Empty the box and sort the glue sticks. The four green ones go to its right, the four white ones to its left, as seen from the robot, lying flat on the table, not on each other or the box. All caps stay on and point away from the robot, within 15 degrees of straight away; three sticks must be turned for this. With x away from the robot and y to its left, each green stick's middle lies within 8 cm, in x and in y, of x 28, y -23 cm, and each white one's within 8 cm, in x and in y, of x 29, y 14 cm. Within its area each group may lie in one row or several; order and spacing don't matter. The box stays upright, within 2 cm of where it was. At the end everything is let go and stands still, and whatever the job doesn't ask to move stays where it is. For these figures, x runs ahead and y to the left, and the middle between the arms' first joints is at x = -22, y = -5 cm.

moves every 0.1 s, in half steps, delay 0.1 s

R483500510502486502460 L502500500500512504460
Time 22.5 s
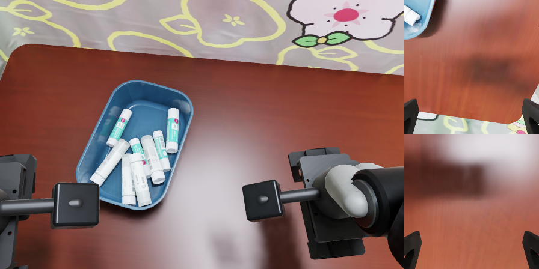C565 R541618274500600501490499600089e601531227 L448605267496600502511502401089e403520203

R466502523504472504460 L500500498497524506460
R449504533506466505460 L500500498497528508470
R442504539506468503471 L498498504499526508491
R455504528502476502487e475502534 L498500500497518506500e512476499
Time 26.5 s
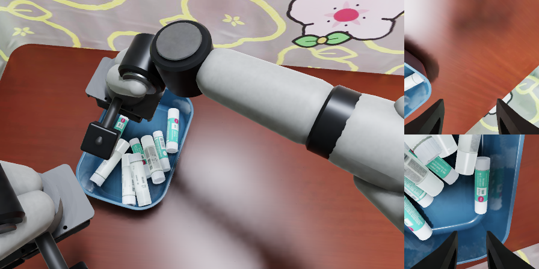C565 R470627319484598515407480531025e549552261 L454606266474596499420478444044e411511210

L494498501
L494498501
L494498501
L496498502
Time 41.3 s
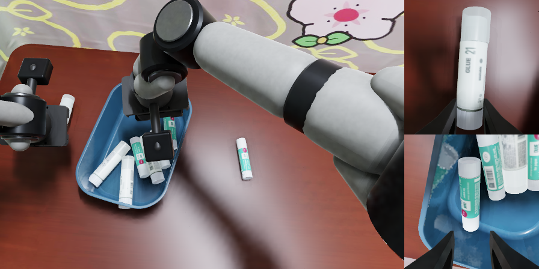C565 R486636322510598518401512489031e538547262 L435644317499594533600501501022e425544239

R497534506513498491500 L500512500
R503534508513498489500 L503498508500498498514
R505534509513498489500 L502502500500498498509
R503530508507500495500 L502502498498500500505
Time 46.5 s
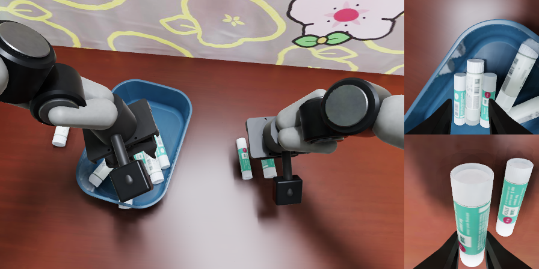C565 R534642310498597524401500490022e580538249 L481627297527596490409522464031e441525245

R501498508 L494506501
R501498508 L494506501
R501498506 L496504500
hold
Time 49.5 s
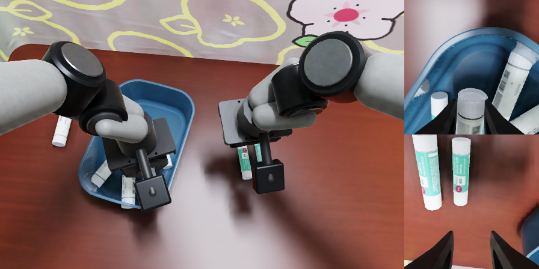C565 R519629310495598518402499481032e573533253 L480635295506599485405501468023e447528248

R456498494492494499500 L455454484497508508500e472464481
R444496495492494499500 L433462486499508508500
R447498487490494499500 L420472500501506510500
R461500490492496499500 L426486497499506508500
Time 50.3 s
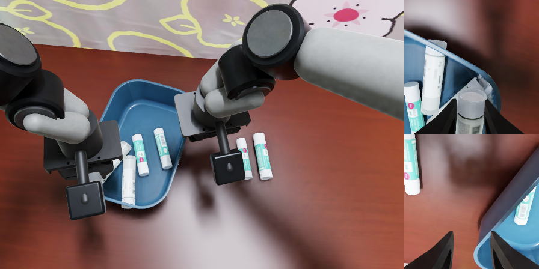C565 R503627311494599512403497475032e562536258 L457630290496598483403492477023e440523244

R461500490492494499500 L426490497499506506500
R461500492492494499500 L430492495499506506500
R459500490492494499500 L432504494499506506500
R461500490494496499500 L438512494500506504500
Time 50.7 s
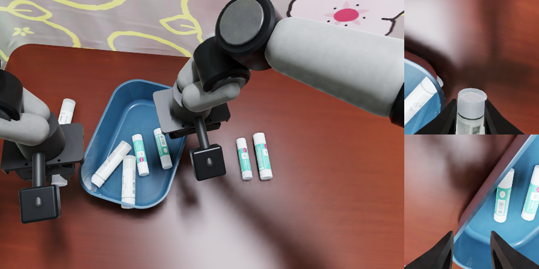C565 R495627311494600508404497473032e556538260 L444630290491598483402488482023e437523242

R465500491494496501500 L445516489498504504500e478518494
R475500492494496499500 L463510492e482512494
R483506492494496499500 L480516498500502504500
R483510492494496499500 L490522501
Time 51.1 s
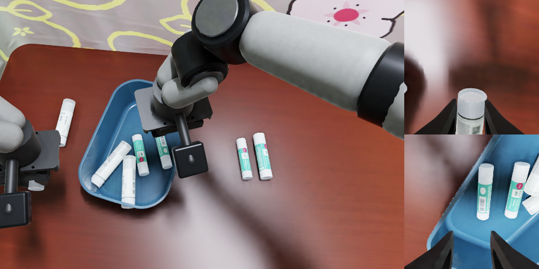C565 R490627311494600506404496471032e551540261 L435633288488598482402485485023e434526242

R483512492494496499500 L496522502500504502500
R487510493496496500500 L499518506500504502500
R491508493 L501512508
R494506495 L501508508
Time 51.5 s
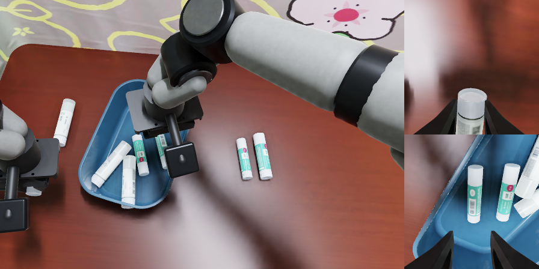C565 R487628310493600504405495470032e548541262 L434638287486597481402483487023e435529243

R498508496 L497506506500502502500
R499510494 L495506506500504504500
R501512494 L498506504500504504500
R500512496 L498506504500504504500
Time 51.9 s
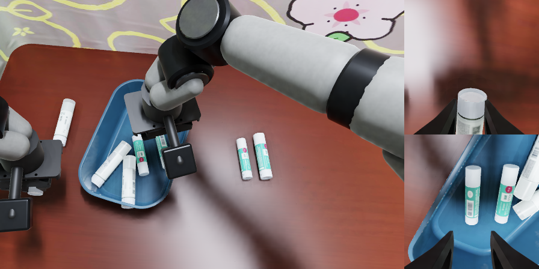C565 R486630310494600504405495470032e547542262 L434640288484597481402481489023e436531244

R500510496 L496504504
R499506494 L496500504
R498502496 L496496504
L496494504
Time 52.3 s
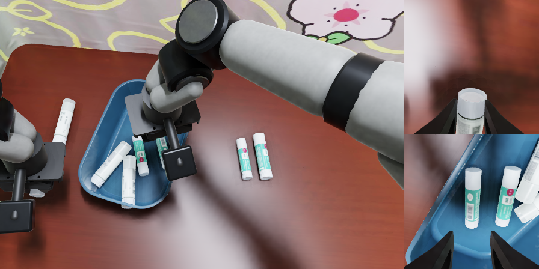C565 R486631310494600503405495470032e546543262 L433641288482597481402480490023e436532244

L498496504
R500502496 L498496504
R502502496 L498496502
L500498504
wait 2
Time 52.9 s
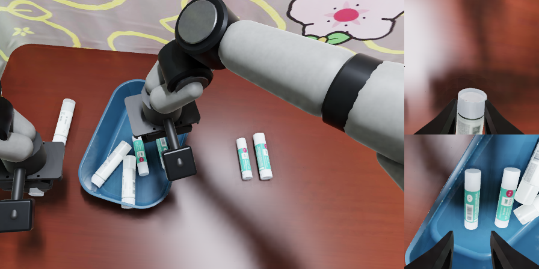C565 R486631310494600503405495469032e546543262 L433641288482597482403480489023e436532244

hold
hold
R492520499503500494500 L504514498
R484540496505500488500 L506530499
R482548496507502487500 L504536498
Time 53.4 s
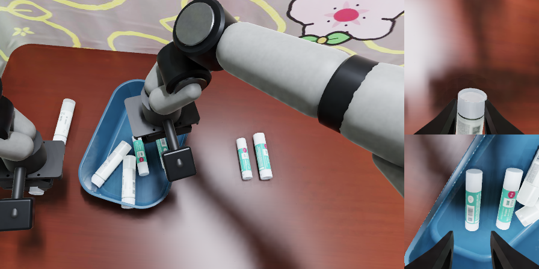C565 R485634310497600504405498469032e544545262 L433642288482597482403479490023e437533245

R488544501509504487500 L502534498
R501542506509504485500 L502520502
R507540507507504485500 L500512502
R502532504505504490500 L502506504502500500514
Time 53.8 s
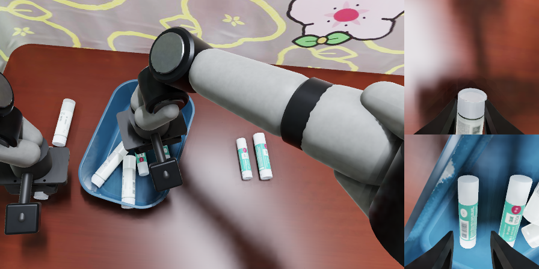C565 R484643310506599509405509471032e538549261 L433647288481596481403479491024e438537246

R496526504 L502504502500500500509
R500522504 L502504500500500500505
R502520504
R499512506 L500480504
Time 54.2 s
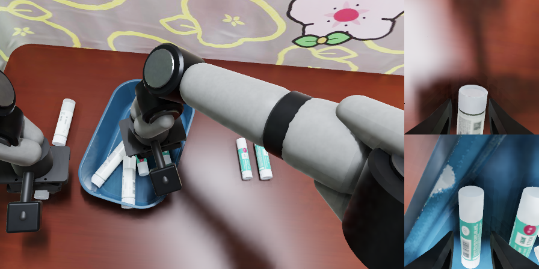C565 R485647311508599510405511472032e536552261 L433647289481596482403479490032e438536246

R499508506 L497458508
R498504504500500502479 L485440507
R498502500500500500479 L466432503
R498500500500500500490 L468454499502498498500
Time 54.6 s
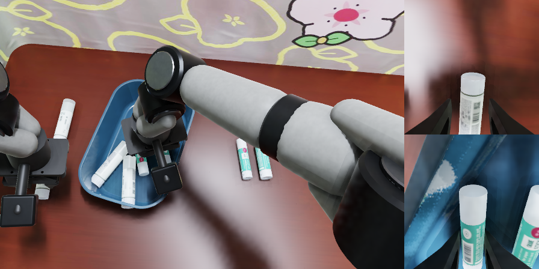C565 R485648312508599511405510472018e535552261 L432638290481597482402479492032e437532245

R498500500500500500494 L476466494500498498506
R498500500500500500494 L483466490500500498506
R503476506500500500494 L491478491
R509454515500500500504 L498486502502500496500
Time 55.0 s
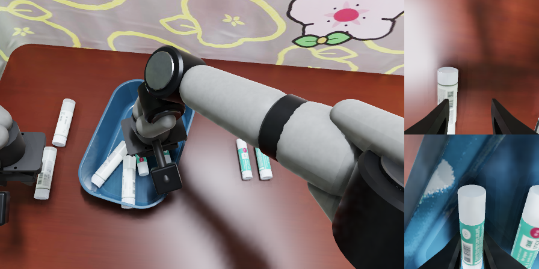C565 R485648311507599510405510472018e535551261 L428632289482597483402481491036e435528243

R505432515
R499424510
R484426498502516504500 L500498498500502498500
R479430492499530506500 L502498498
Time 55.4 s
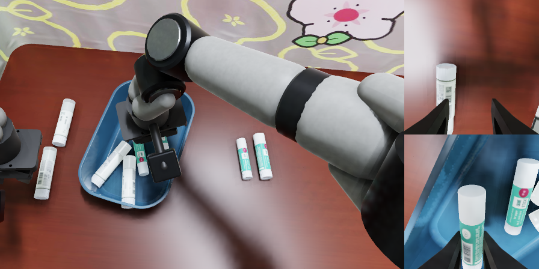C565 R482632312505599509403507479018e540545262 L428632289483597483402482492036e434526242

R490456497500524504500
R502462504500526504500 L502496500500500496500
R504458502499536506500 L502496500
R504468502501568506500 L504496500
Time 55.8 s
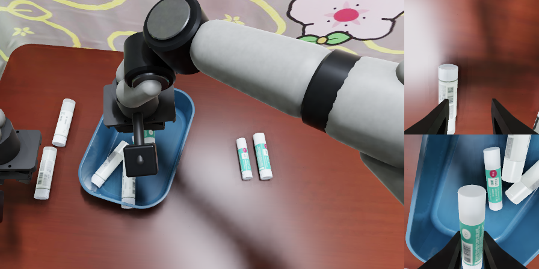C565 R480625311502600507400503497018e545541262 L428632289485597483402483491036e434526242

R506486505503598506500 L508494501
R511502495501606506500 L510494501500502498500
R511504493499606506500 L510494501
R507504491499606506500 L514494501502500496500
